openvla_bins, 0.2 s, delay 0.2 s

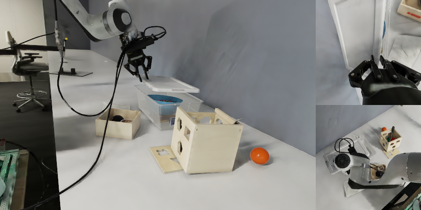R -67 -127 1019, 29 87 40, -91 38 -18, 28. Camera 356, 5 -95 -31

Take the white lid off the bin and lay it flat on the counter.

122 123 147 129 121 125 1
